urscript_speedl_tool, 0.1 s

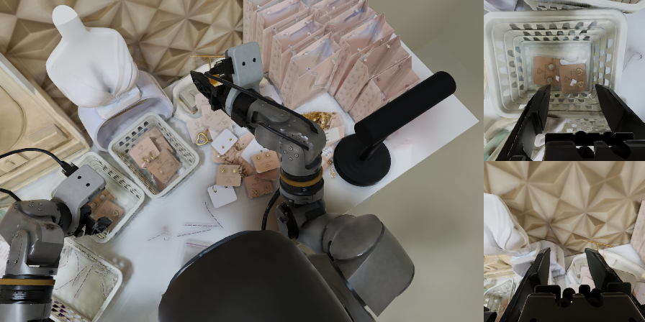R -61 545 362, -62 29 73, 78 35 52, 45. L -273 680 149, 19 94 29, 80 3 -60, 56. Camera 743, 0 94 34, 100 0 0

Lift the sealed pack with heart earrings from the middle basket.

speedl(in_tool([0.000, 0.000, 0.000, 0.00, 0.00, 0.00]), a=5) # right
rq_move(117) # right
speedl(in_tool([0.004, -0.002, 0.029, 0.05, 0.06, -0.09]), a=5) # left
rq_move(81) # left
